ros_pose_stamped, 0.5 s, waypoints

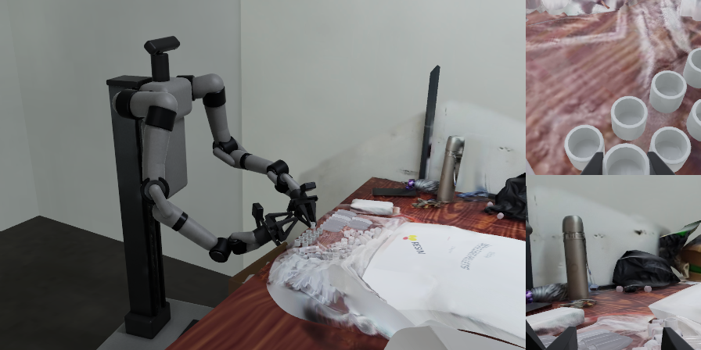R 498 -124 93, 71 57 42, 65 -75 -7, 35. L 538 -21 32, 59 -64 -50, -74 -67 -1, 18. Camera 942 -1664 821, -31 89 -34, 94 33 0
right_pose: {position: {x: 0.4982, y: -0.1242, z: 0.0927}, orientation: {x: -0.515, y: -0.161, z: -0.782, w: 0.311}}
right_gripper: {position: 0.0352}
left_pose: {position: {x: 0.5383, y: -0.0210, z: 0.0324}, orientation: {x: 0.792, y: -0.351, z: 0.458, w: 0.199}}
left_gripper: {position: 0.0180}

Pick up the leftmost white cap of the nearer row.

right_pose: {position: {x: 0.5030, y: -0.1048, z: 0.0932}, orientation: {x: -0.516, y: -0.162, z: -0.781, w: 0.312}}
right_gripper: {position: 0.0357}
left_pose: {position: {x: 0.5443, y: -0.0198, z: 0.0977}, orientation: {x: 0.827, y: -0.227, z: 0.347, w: 0.381}}
left_gripper: {position: 0.0130}
